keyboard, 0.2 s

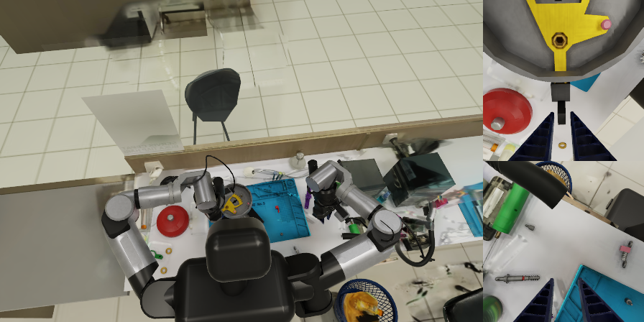R 335 1152 372, 25 91 -34, -80 0 -59, 29. L -154 1118 379, 2 100 1, 63 -1 -78, 21. Camera 1323, -2 86 51, 100 2 0

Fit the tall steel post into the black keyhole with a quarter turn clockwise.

L> r4
